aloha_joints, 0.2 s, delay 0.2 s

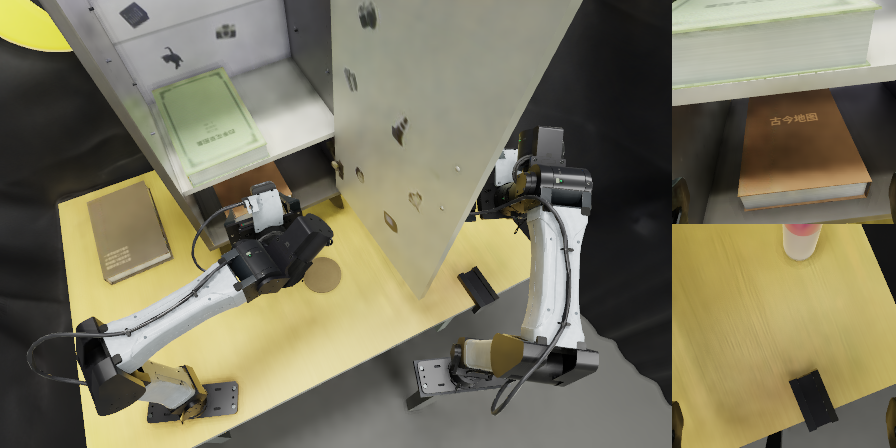R joints -14 77 98 -85 -6 -10, 272 -356 303, 45 0 -89, -3 -100 -2, 98. L joints -59 86 82 -47 -73 -46, 307 107 324, 91 33 -23, 32 -94 -7, 96. Camera -122 -19 971, 50 -3 -87, -10 -100 -2
[-1.037, 1.510, 1.432, -0.825, -1.269, -0.807, 0.98, -0.241, 1.346, 1.715, -1.481, -0.111, -0.181, 1.00]

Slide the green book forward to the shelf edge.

[-0.939, 1.542, 1.567, -0.952, -1.342, -1.108, 0.98, -0.241, 1.346, 1.715, -1.481, -0.111, -0.181, 1.00]
